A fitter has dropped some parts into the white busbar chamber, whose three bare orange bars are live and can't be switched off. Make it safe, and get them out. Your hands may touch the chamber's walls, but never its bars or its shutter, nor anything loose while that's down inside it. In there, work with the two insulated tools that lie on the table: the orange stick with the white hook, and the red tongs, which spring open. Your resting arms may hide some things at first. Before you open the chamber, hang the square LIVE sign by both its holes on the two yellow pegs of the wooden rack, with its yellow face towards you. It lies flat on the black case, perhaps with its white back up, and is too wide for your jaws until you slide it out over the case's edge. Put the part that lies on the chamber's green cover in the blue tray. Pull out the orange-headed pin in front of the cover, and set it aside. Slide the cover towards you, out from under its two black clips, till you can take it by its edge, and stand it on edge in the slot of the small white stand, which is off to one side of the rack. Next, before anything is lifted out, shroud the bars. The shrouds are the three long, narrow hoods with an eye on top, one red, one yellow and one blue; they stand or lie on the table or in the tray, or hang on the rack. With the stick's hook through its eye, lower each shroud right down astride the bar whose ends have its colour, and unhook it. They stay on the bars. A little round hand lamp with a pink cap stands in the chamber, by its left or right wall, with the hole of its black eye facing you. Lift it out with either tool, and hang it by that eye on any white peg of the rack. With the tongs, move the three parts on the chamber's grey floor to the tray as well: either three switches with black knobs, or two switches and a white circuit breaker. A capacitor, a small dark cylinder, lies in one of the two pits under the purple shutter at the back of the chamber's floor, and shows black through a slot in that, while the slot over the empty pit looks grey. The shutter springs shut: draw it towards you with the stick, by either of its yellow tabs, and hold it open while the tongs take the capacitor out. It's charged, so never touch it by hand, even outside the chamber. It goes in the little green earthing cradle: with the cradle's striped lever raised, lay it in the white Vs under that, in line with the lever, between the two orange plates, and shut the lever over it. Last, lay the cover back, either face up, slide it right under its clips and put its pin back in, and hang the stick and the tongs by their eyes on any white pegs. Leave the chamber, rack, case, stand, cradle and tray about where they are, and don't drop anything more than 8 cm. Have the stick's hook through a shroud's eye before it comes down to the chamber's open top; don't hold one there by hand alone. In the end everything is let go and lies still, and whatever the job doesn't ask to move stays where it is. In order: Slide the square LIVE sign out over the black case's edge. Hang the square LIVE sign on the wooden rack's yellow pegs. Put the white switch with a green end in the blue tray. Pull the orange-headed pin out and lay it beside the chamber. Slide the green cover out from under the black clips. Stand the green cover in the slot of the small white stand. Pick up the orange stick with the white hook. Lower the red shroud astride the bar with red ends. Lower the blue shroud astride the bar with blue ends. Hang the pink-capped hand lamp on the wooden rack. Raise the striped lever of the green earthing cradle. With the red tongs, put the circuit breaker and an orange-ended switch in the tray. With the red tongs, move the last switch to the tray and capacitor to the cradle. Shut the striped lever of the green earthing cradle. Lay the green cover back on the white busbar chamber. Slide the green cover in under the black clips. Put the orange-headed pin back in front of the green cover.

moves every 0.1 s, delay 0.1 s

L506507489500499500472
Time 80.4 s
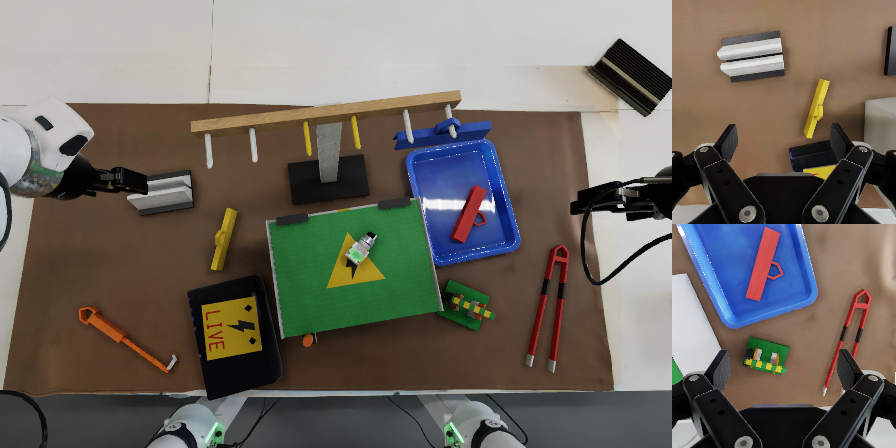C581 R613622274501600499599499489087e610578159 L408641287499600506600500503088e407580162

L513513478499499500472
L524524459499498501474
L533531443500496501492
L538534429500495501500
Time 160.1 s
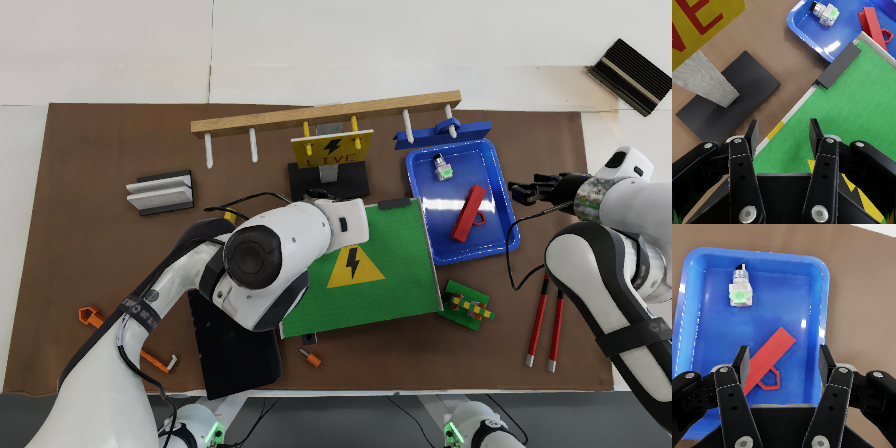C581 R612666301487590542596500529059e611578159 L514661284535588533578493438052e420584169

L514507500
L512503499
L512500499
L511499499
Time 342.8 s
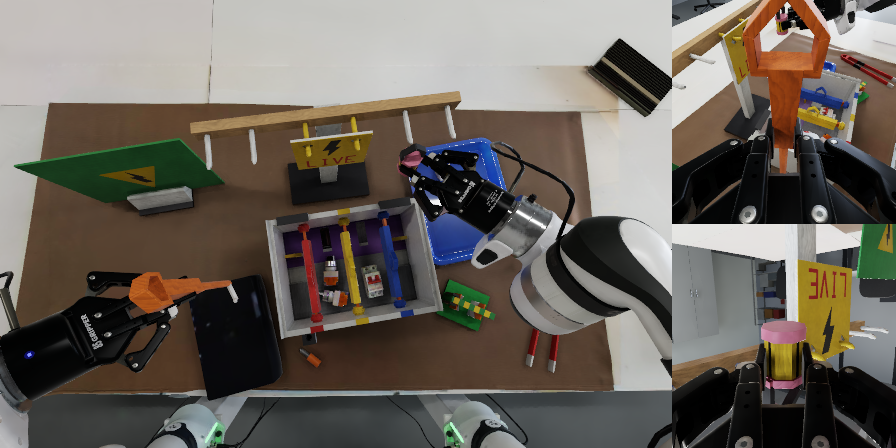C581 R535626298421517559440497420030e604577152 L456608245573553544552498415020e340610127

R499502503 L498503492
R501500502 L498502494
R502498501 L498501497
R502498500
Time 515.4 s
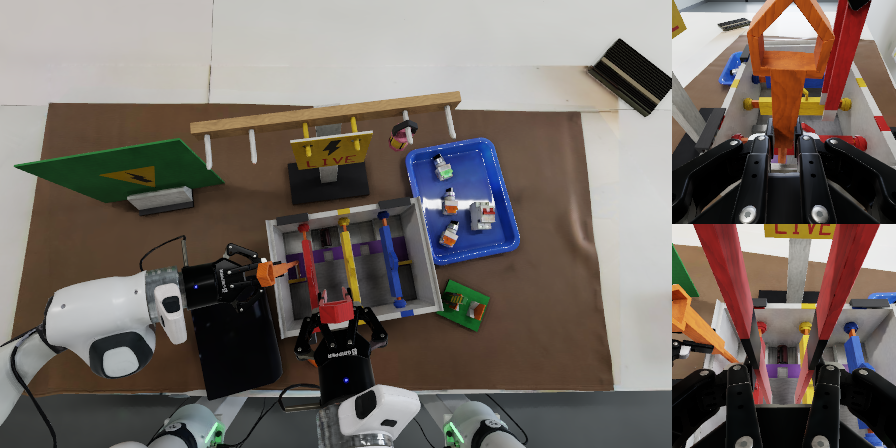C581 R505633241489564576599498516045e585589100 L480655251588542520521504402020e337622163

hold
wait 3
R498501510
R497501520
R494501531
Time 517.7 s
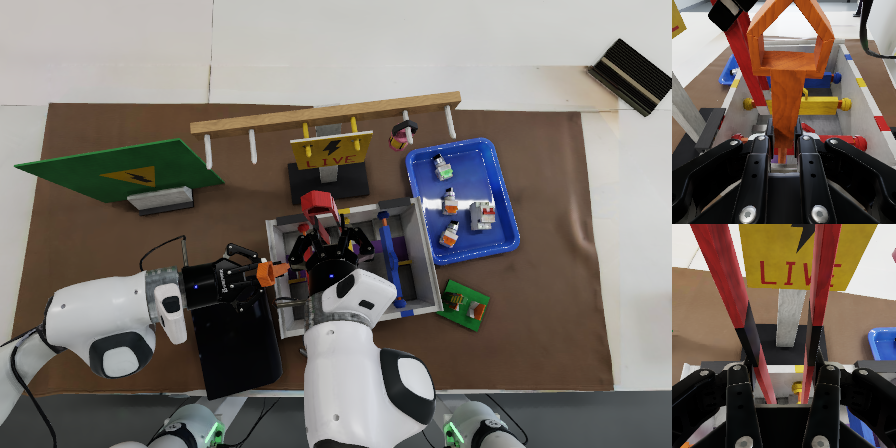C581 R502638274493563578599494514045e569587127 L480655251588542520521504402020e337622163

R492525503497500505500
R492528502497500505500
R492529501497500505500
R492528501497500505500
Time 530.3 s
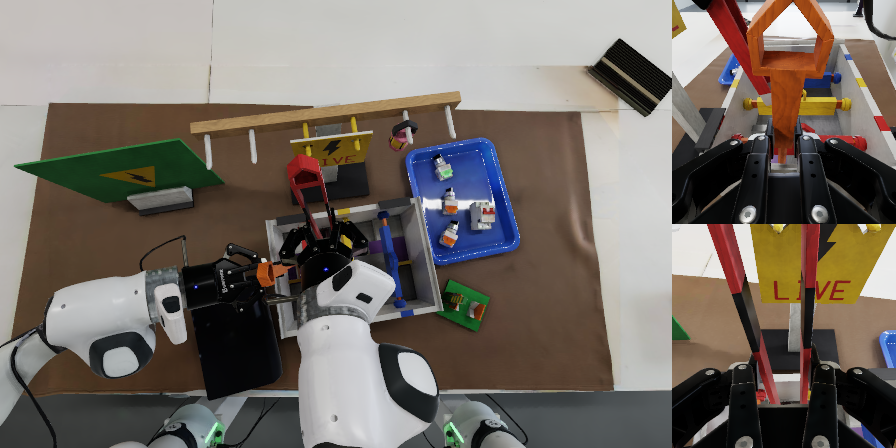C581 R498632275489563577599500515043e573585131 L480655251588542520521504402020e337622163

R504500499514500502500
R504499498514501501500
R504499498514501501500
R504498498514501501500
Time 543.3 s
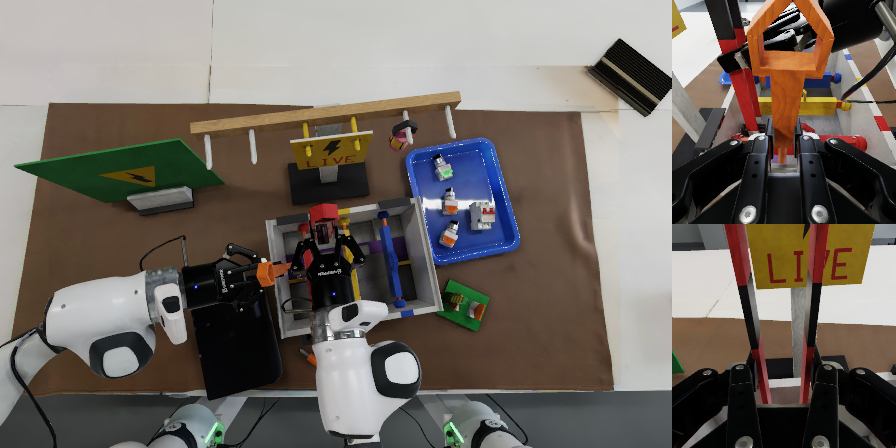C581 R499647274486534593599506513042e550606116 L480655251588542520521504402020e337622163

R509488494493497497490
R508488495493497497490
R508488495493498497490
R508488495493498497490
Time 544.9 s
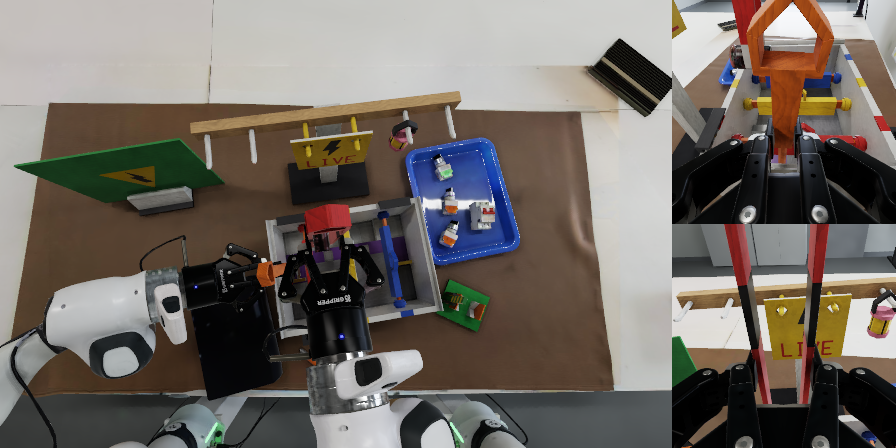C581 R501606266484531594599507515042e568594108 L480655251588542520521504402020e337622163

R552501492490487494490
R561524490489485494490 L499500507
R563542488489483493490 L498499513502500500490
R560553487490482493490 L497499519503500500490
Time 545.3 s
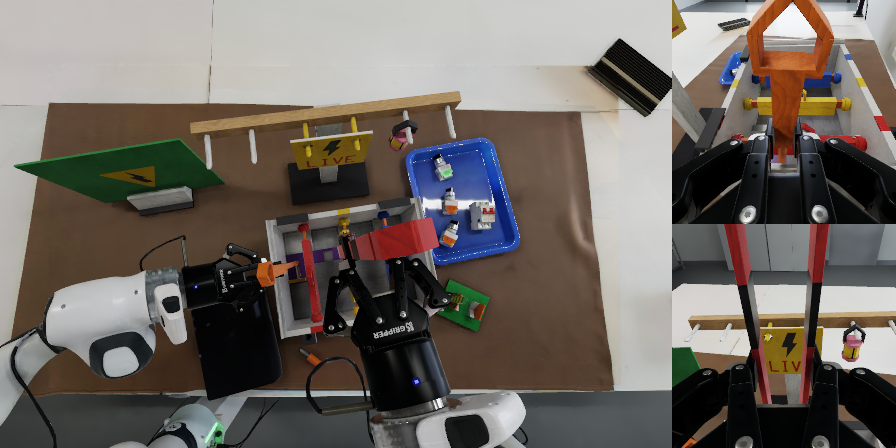C581 R515589260475530592597507524042e586587104 L479655251588542520521504402020e337622163

R557559486491482493490 L497498525504500500490
R554561484492483492490 L498497528504500500490
R553561481492483491490 L499496529504500500490
R554559477493484491490 L500493527504500501490
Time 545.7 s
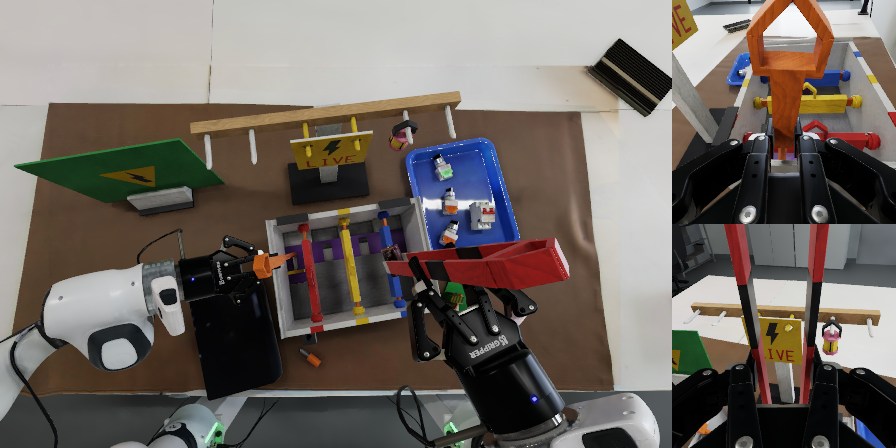C581 R534588256462531587592508538042e612584102 L478655256588542522521507403020e337623164

R553558471494484491490 L500491525504500501490
R551559467494483490490 L501487519503501501490
R547561465493482489490 L501485513
R543564464493480489490 L501481509
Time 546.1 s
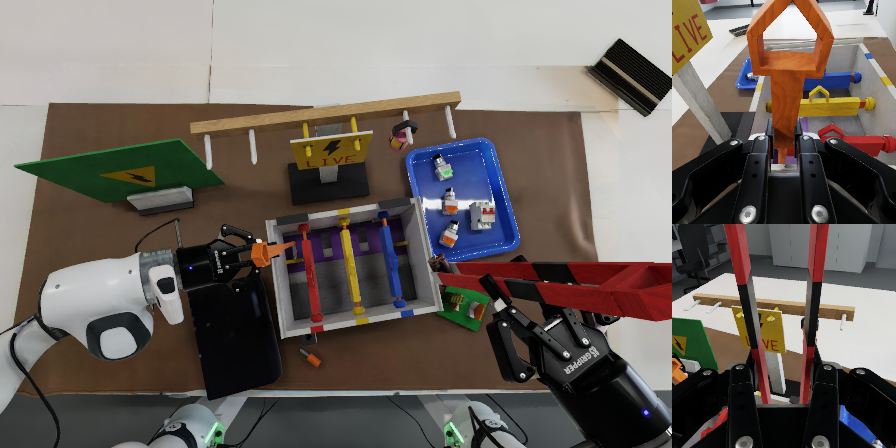C581 R554588251452529583588509547042e636590100 L477653261588541524522510403020e338623167

R539565463494479489490 L501477506
R534571464495477488490 L501467504
R528576464496475488490 L501458503498500500490
R521583466497474488490 L500449502496499500490
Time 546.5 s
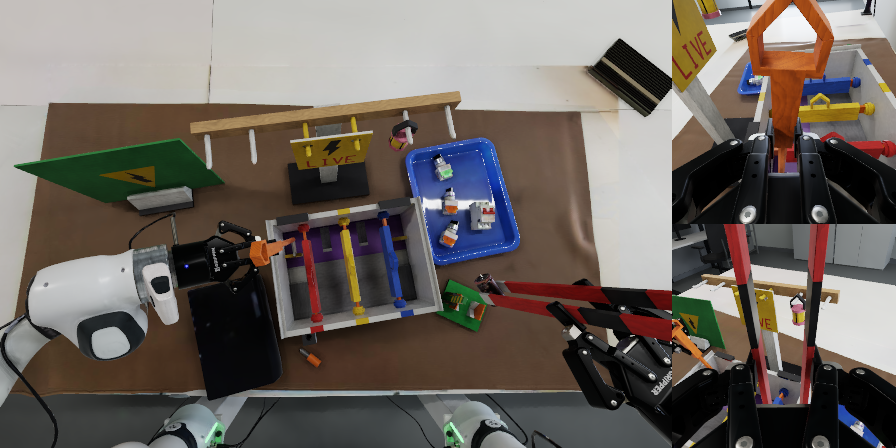C581 R575592243442531576581509558042e656606094 L478647262588541523520513403020e338622166

R515587467498473489490 L498444501495499500490
R507591470499472489490 L497443501494498500490
R501593471500471489490 L496443502494498500490
R496593472500471490490 L497445502494498501490
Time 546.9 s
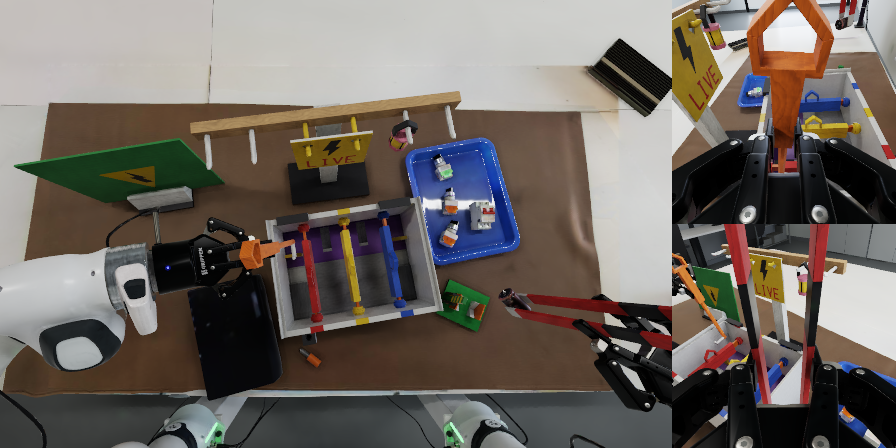C581 R591606237430532564569508572042e668626091 L479631260589541521519510402020e339619165

R494591473500471490490 L497446503494498501490
R489587476501474491490 L497455504495498501490
R486584478501477491490e503514498 L498464505495498501490
R480579481501483491490e496500494 L498478506496498501490
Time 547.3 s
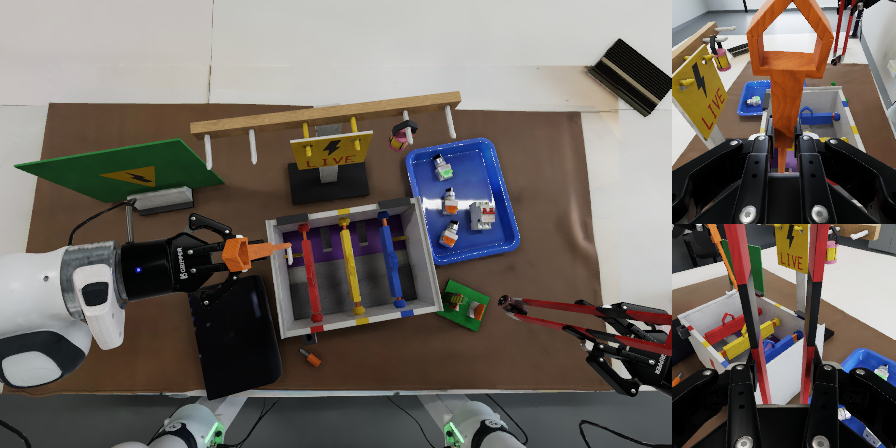C581 R598623234419532549554506584042e674640090 L478616258589541520519507402020e340616163

R476577483500487490490 L499487506497498501490
R473572484499490490490 L499492506497498500490
R471569485498491491490 L499494506497498500490
R472563487498492491490e490477496 L499494505497499500490
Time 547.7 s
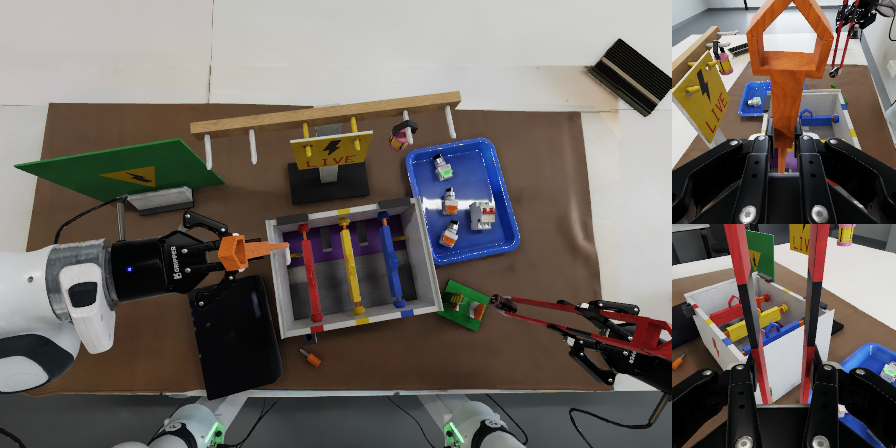C581 R600635232416531545548504587042e673643088 L478613259589542520519506402020e341615163

R473558489498492491490e491474498 L499494505497499500490
R473553490497493490490 L499494505
R474552491497493490490 L500495504
R475549492496493490490 L501498502
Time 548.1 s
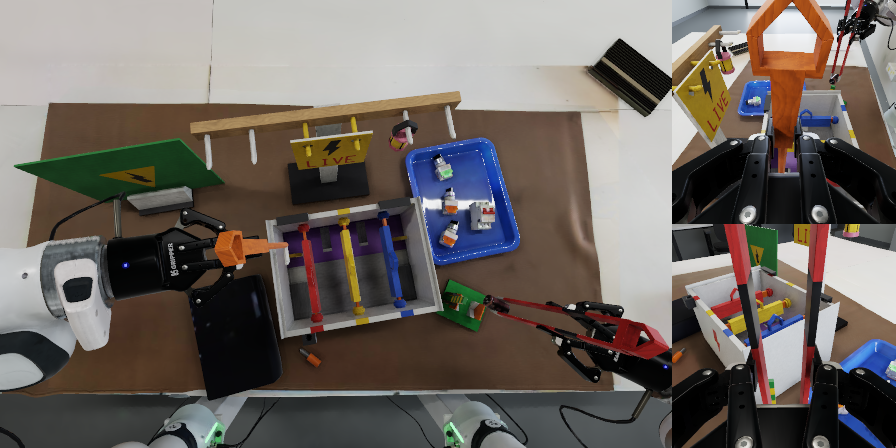C581 R599640231416530544547503588042e672644086 L478612260589542519520504402020e342615164

R475546492496493491490
R475543492497493491490
R475541491497493492490
R475541491497493492490
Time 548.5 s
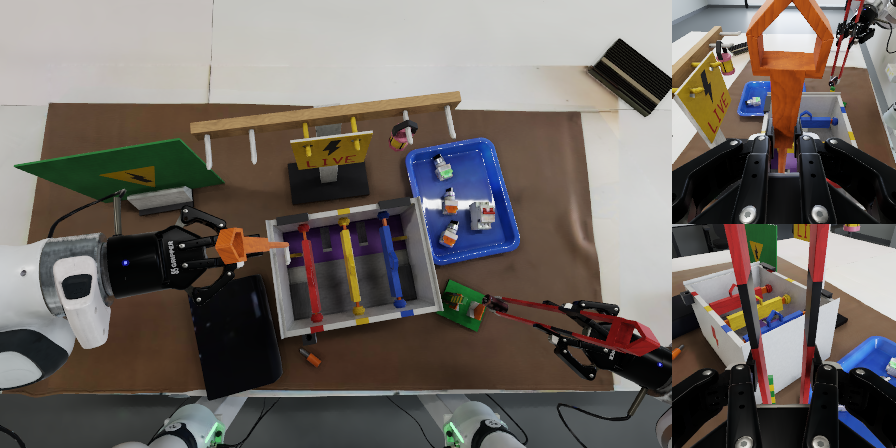C581 R599642231416531544547503588042e671642086 L478612260588542519520503402020e342614164

R475541491497493492490
R478537492497494492490
R486528496497496493490
R494518499498498495490
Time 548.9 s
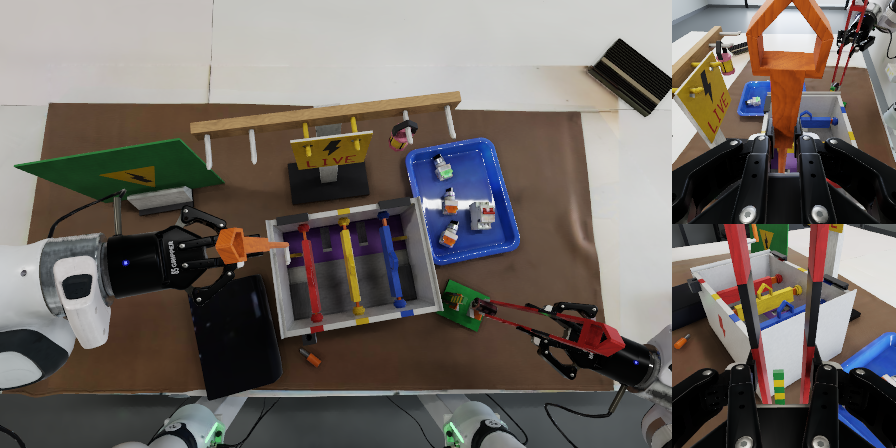C581 R593648229415535540543502590042e671640087 L478612260588542519520503402020e342614164

R500509501499500497490
R502502501
R502497500
R501495499
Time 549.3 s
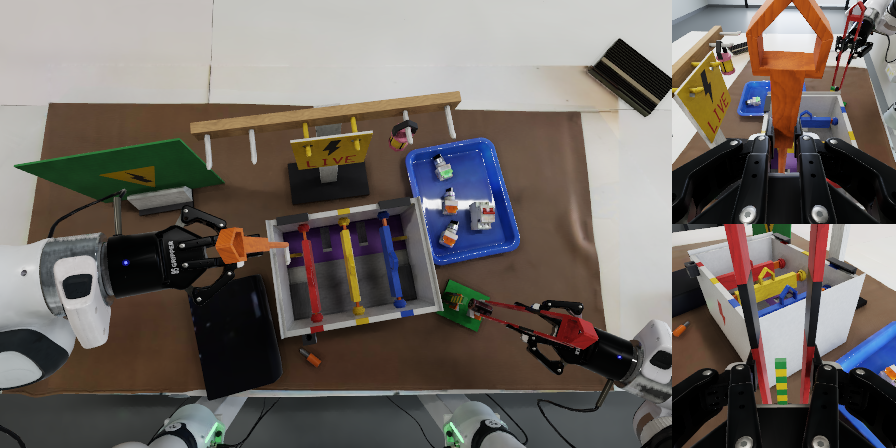C581 R592653229416539538542502591042e670636087 L478612260588543519520503402020e342614164

R501494499
R500495499
R499495499
R499496499
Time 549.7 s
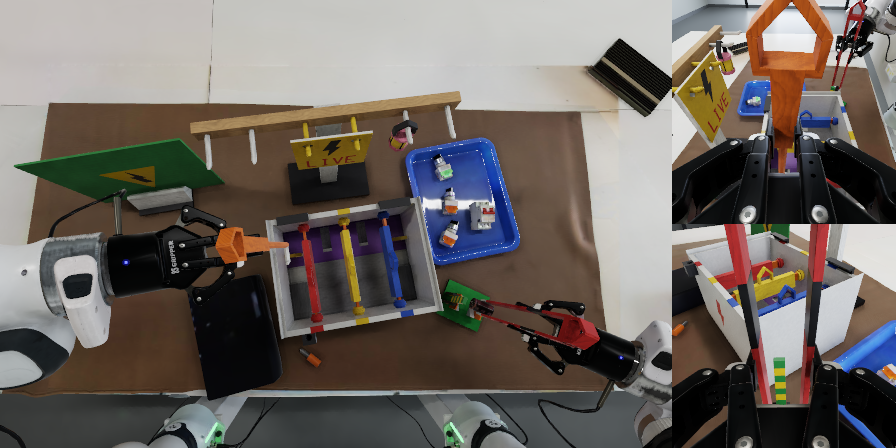C581 R593653229417540539543502590042e670636087 L478612260588543519520503402020e342614164

R499496499
R499496499
R499496499
R499496499
R499496499
R499496499
R499496499
R499497499
R499498499
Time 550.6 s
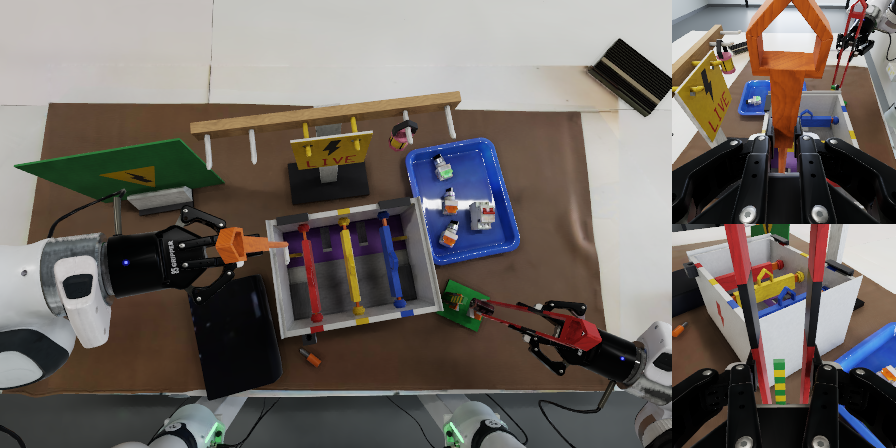C581 R593652229416539539543501590042e670636087 L478612260588543519520504402020e342614164

hold
hold
R499501499
R499501499
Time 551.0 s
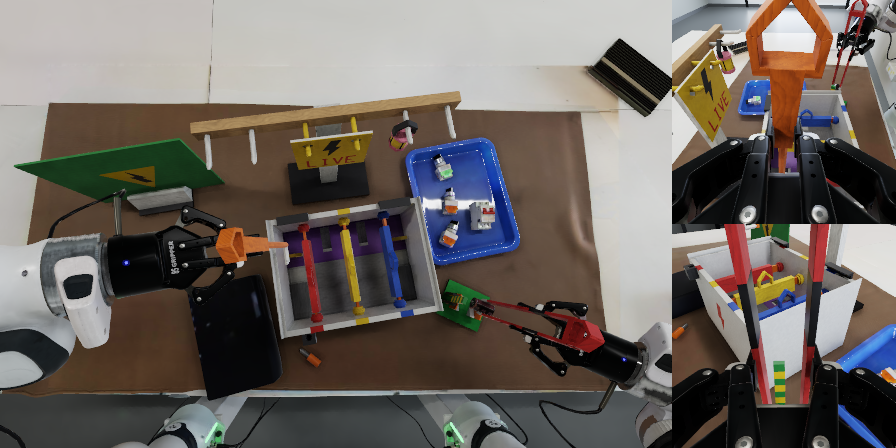C581 R593651229416538539543501590042e670637087 L478612260588543519520504402020e342614164

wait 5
R500503500
R499505499500499501490
R499508498500499502490
R499509498
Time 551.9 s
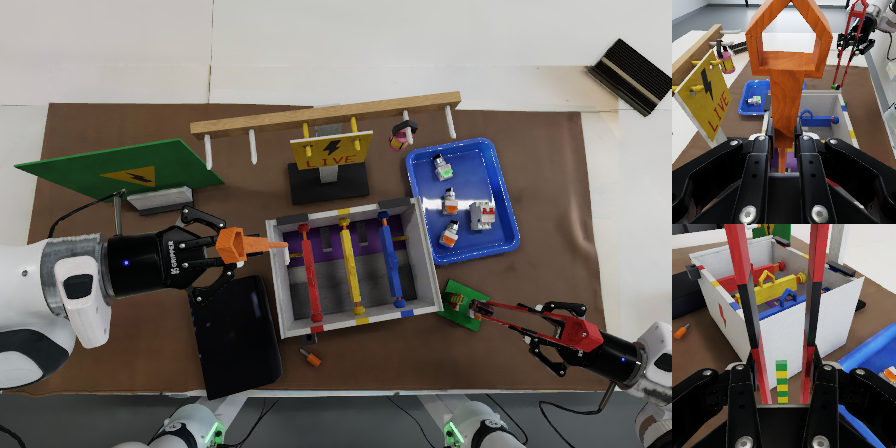C581 R593652229416538538542502591042e670637087 L478612260588543519520504402020e342614164

R499509498501499502490e496498496
R498509497e495497495
R498508497
R499508498
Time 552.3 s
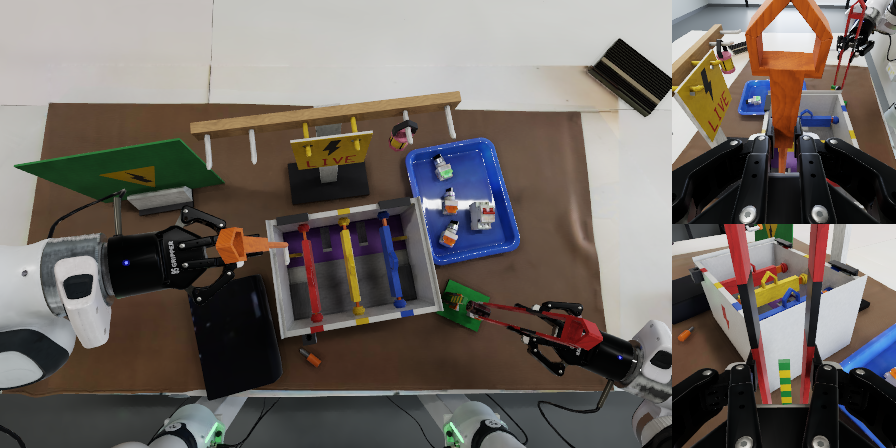C581 R592653229415536537542505591042e670637087 L478612260588543519520504402020e342614164

R500507499
R501507499
R501507499
R501507499
R502506500
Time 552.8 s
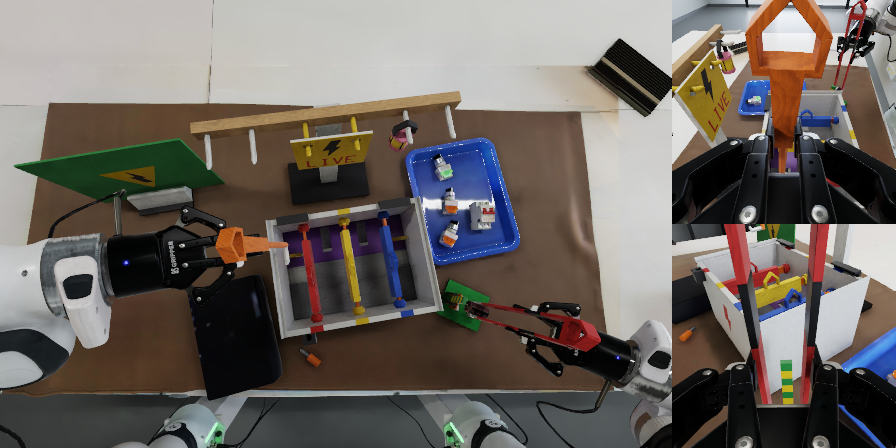C581 R592654228414536537541504591042e670637087 L478612260588543519520504402020e342614164

R503506500
R503505501
R502504501
R501503502
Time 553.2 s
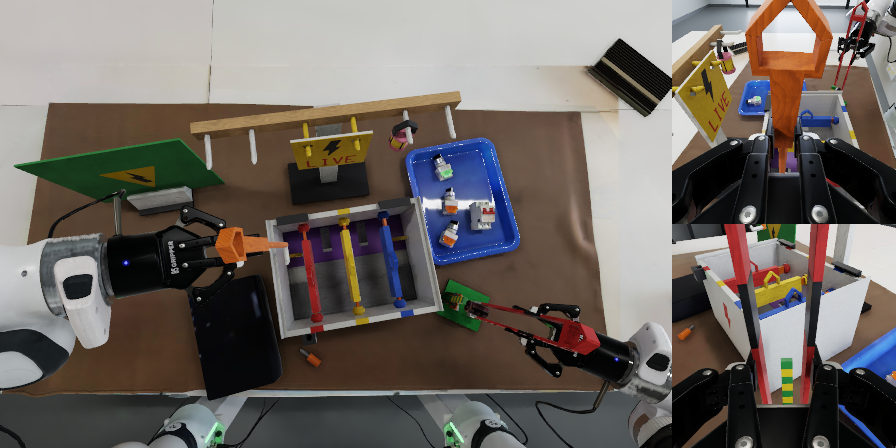C581 R592654227414535538541503591042e669638085 L478612260588543520520504402020e342614164

R500503503
R500502503
R500502502
R500502502
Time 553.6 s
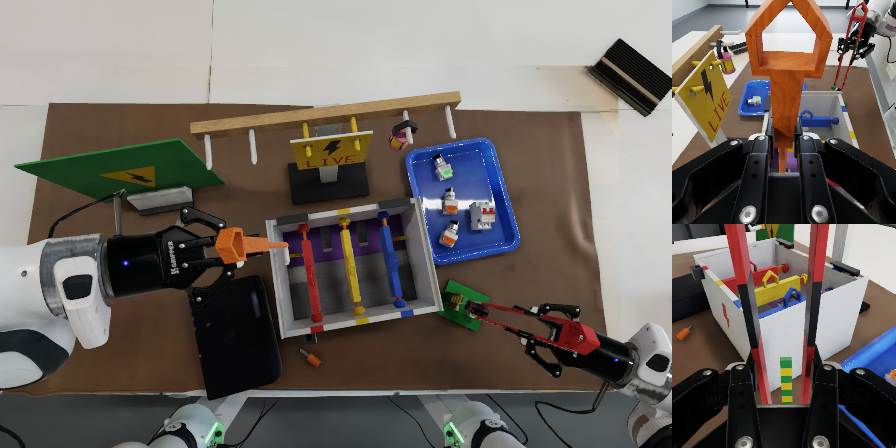C581 R592655228415535538542503591042e669637085 L478612260588543519520504402020e342614164

R500502502
hold
hold
hold
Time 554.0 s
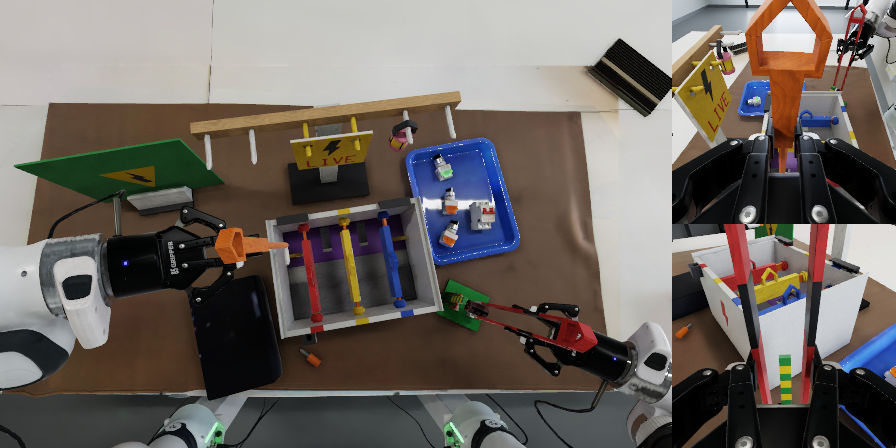C581 R592655228415536538542503591042e669637085 L478612260588542519520503402020e342615164

R499498501
R499498501
R500498501
R500498500
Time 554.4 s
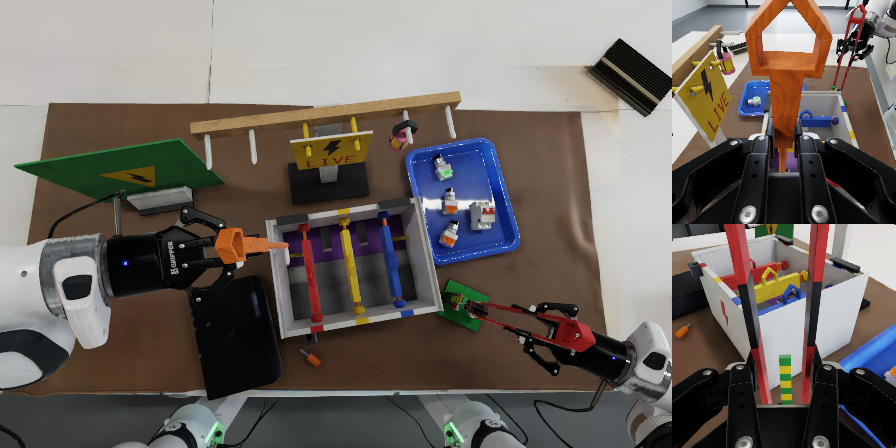C581 R592656228415536538542503591042e669636086 L478612260588542519520503402020e342614164

R501498500
R502498500
R502499500
hold
hold
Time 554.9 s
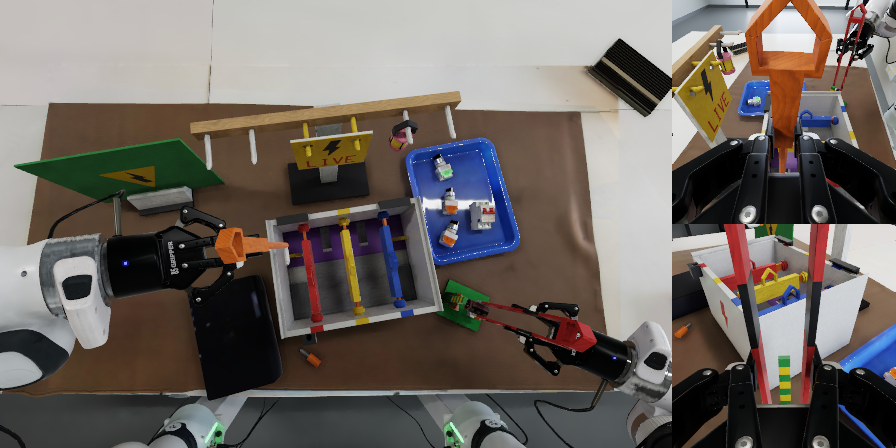C581 R592655228415536538542502591042e669636086 L478612260588542519520503402020e342614164

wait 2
R500502499
R500503499
R500505499
R500506499
R500508499
R500509499
R500510499e496493499
R499511499e496493498
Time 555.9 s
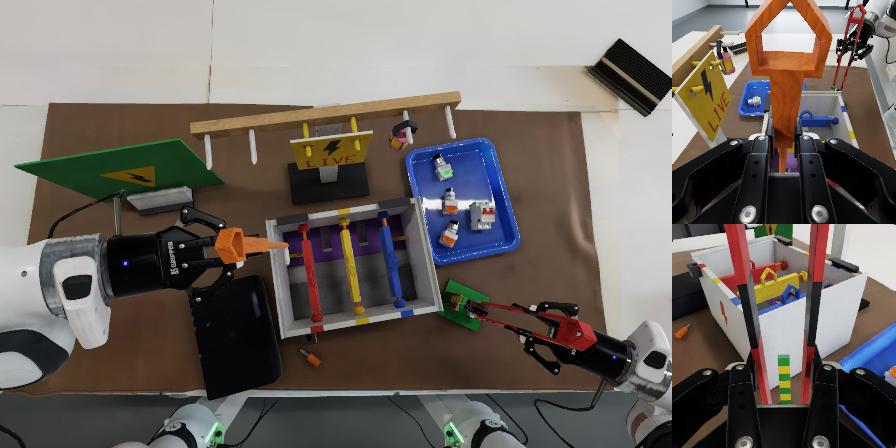C581 R593656228415536538542503591042e669636086 L478612260588542519520504402020e342614164

R499511499
R500512499
R500512499
R500512500
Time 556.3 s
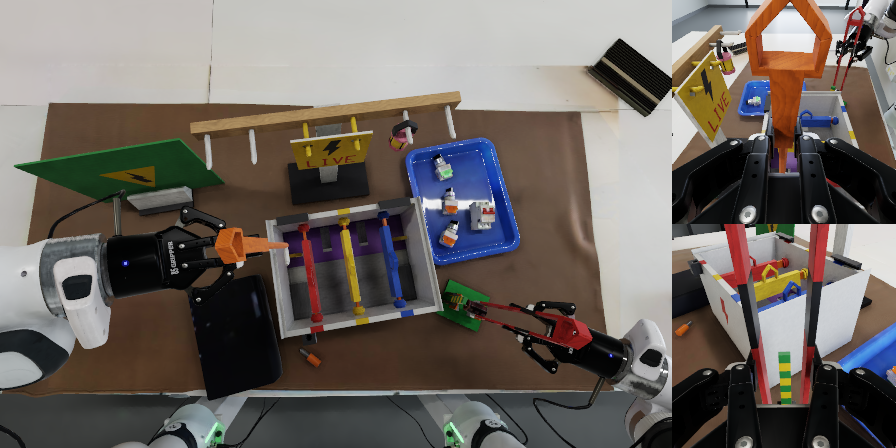C581 R592657228415537537541503591042e669634086 L478612260588542519520504402020e342614164

R500512499
R499512499
R499512499
R498513499
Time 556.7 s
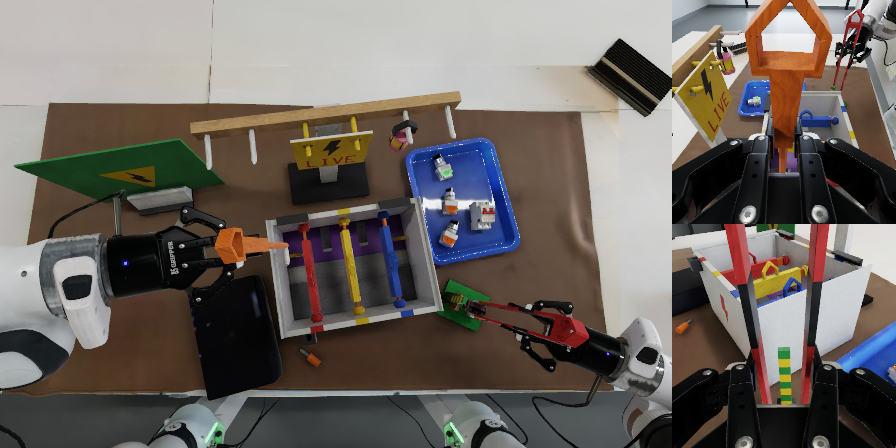C581 R593659228414536537541504591042e669634087 L478612260588542519520504402020e342614164

R498513499
R498514499
R498514499
R498514499
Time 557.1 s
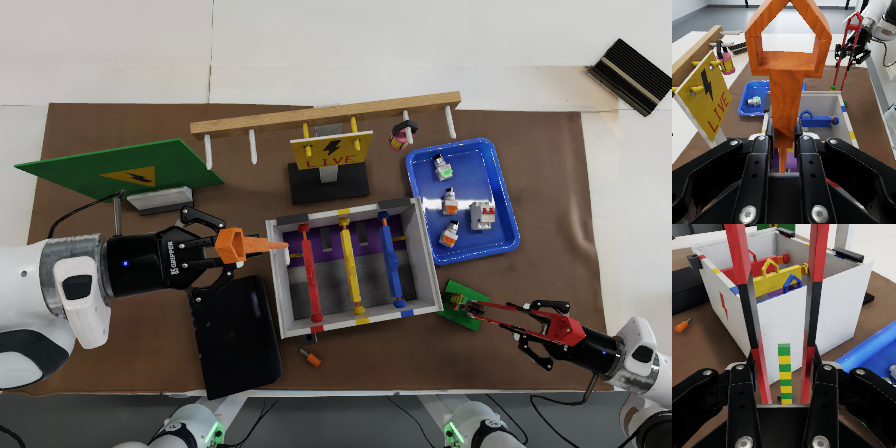C581 R593661228414536536541504591042e669633087 L478612260588542519520504402020e342614164

R498512499
R499510499
R499508499
R499507499
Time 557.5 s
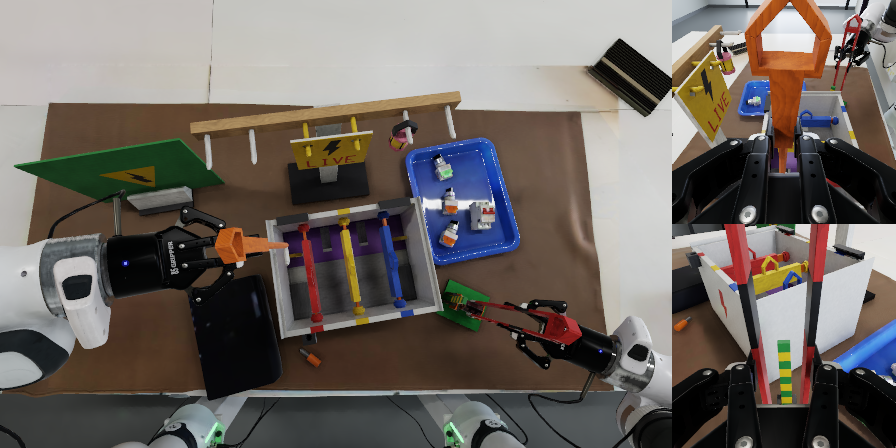C581 R593662228414536536541504591042e669633087 L478612260588542519520504402020e342614164

R499507499
R499507499
R499507499
R499505499
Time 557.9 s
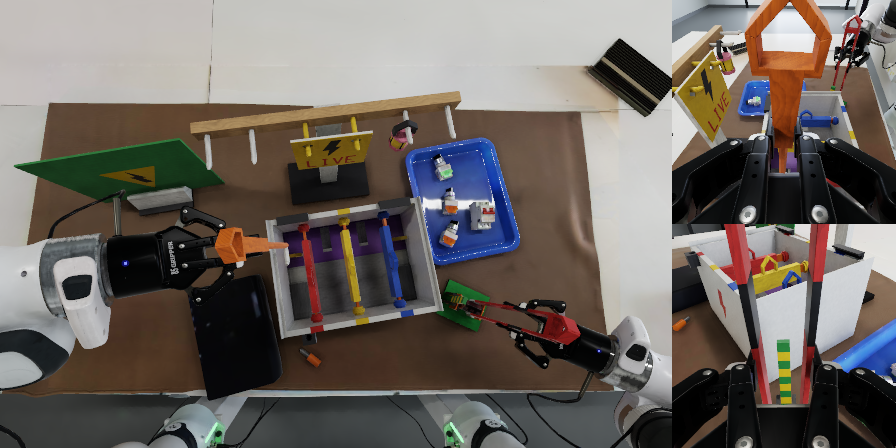C581 R592663229414535537541504591042e669633087 L478612260588542519520504402020e342614164

R501504499
R501502499
R502501499
hold
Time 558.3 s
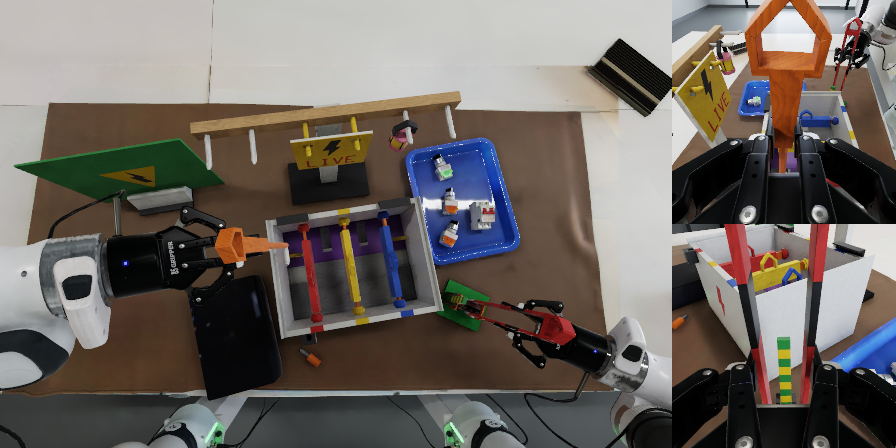C581 R592664228415536538541503591042e669633087 L478612260588542519520504402020e342614164

hold
hold
hold
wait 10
R499499500500500501514
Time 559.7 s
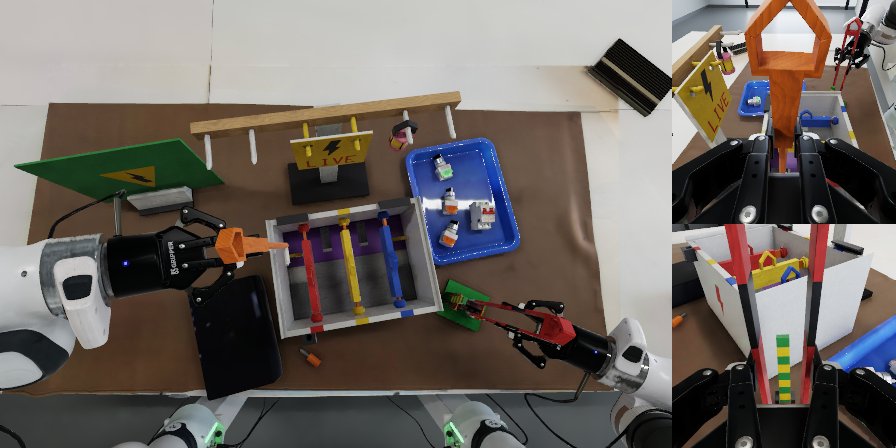C581 R592665228415536538542503591042e668633086 L478612260588542519520504402020e342615164

R499499500500500501505
R499499500500500501505
hold
hold
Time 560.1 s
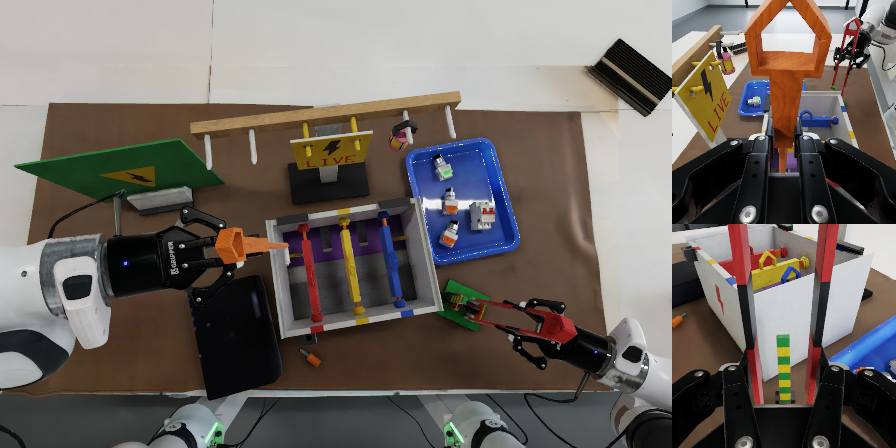C581 R592665228415536538542503591049e668633086 L478612260588542519520504402020e342615164

hold
hold
hold
R499498500
R499498500
R499498500
R499498500
R499498500
R500498500
R500498500
R500498500
R500498500
R500498500
R500498500
R500498500
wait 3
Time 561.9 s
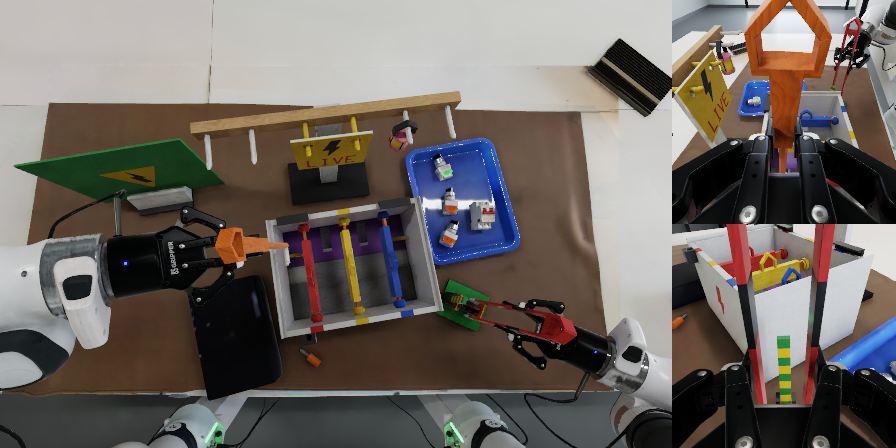C581 R592664228415536538542503591047e668634086 L478612260588542519520504402020e342615164

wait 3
R500497500
R500493500
R500489500
R500486500
R500484500
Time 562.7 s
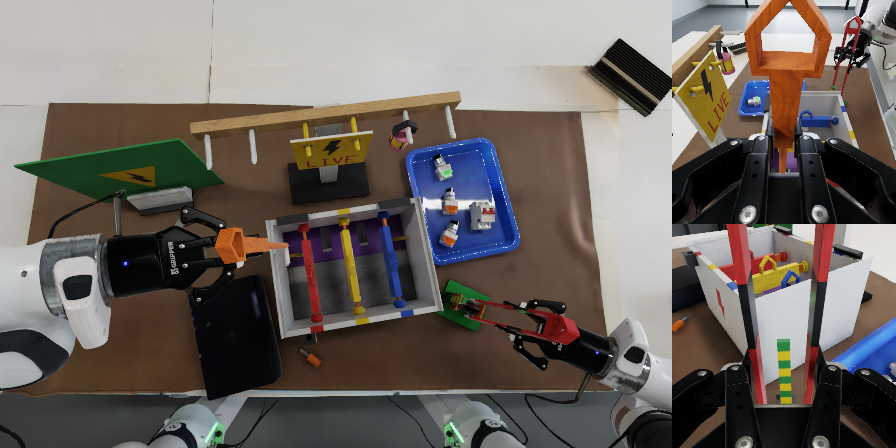C581 R592663228415535538542503591047e669634086 L478612260588542519520504402020e342615164

R501484500
R502481500
R502478500
R502470499
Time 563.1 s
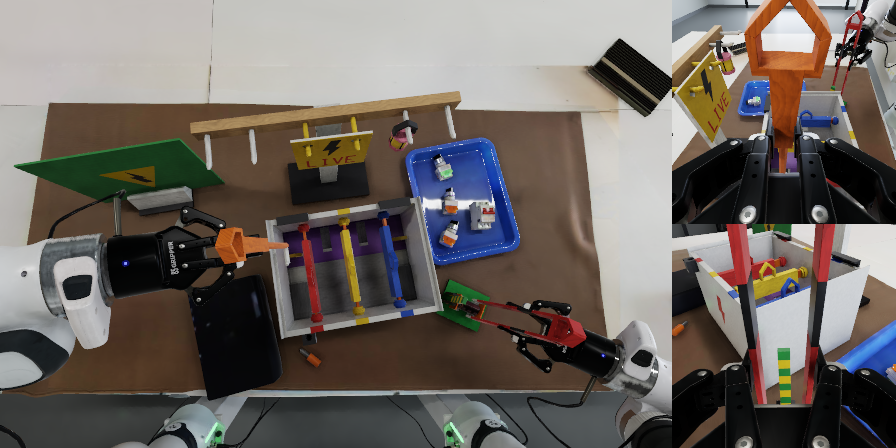C581 R592659228415535539543503590047e668635085 L478612260588542519520504402020e342615164

R502463499e497491500
R501454499e497489502
R501448500
R501438500
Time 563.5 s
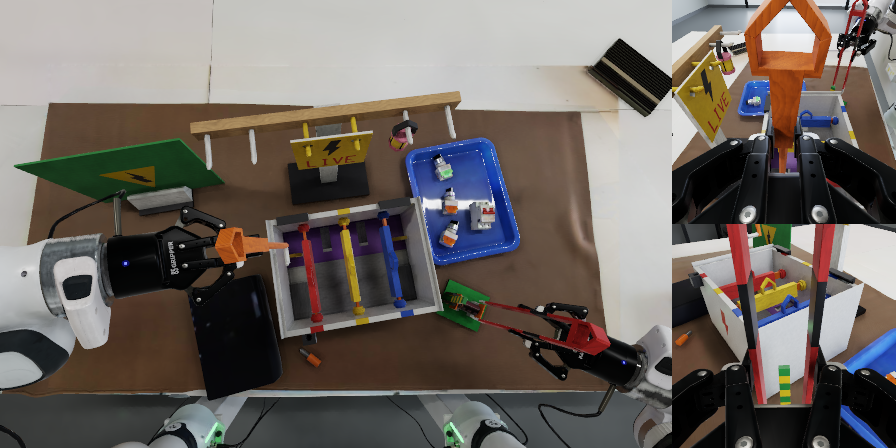C581 R593647228415535540543503590047e668635085 L478612260588542519520504402020e342615164

R499428500
R490422504498501499500
R481421507497504499500e497464516
R461440515494512496500e484447514
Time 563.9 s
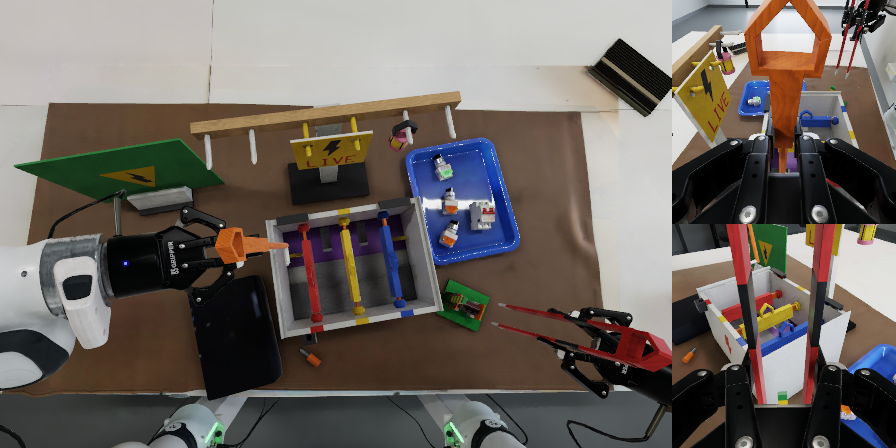C581 R592625228416535542546503589047e667631086 L478612260588542519520504402020e342615164

R445462525492519493500
R432489536489526489500
R424509543487529487500
R421521548486530486500
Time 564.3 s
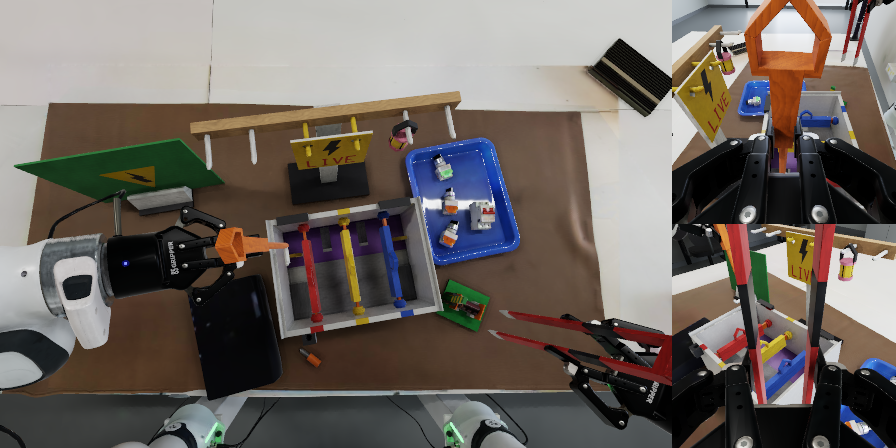C581 R580610230425537555561508579047e663622088 L478612260588542519520504402020e342615164

R424527551486531485500
R428527553485532485500
R429523554486532486500
R428519555486532487500
